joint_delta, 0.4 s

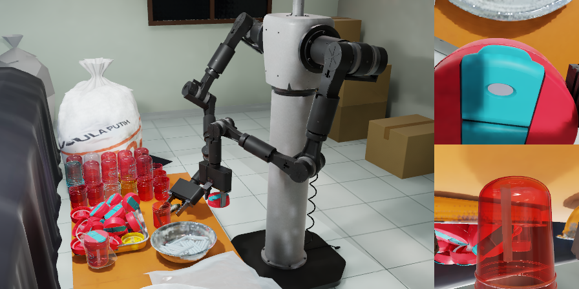R joints -56 90 -4 -56 -37 39 -79, 524 -37 56, 77 38 -51, -44 90 0, 80. L joints -98 -97 144 -96 -2 107 -79, 397 145 165, 0 0 -100, 41 -91 0, 79. Camera 954 1676 987, -33 -88 -34, -94 35 0

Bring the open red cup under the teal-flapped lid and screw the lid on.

R501534515562484467510501 L500500500500500500500485
